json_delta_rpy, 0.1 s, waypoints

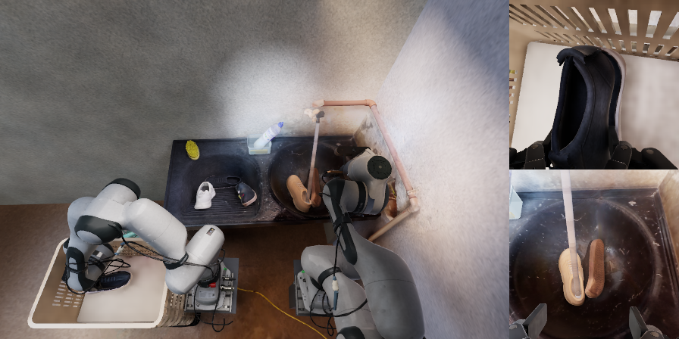R 348 -302 261, 46 0 -89, 0 -100 0, 89. L -46 786 -140, -30 9 -95, 94 22 -28, 57. Camera -184 33 1157, 52 2 -85, 3 -100 0

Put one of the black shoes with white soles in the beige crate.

{"left": {"position": {"x": -3.3, "y": 1.6, "z": -16.2}, "rotation": {"roll": -0.6, "pitch": -0.7, "yaw": -1.0}, "grip": 0.20}}
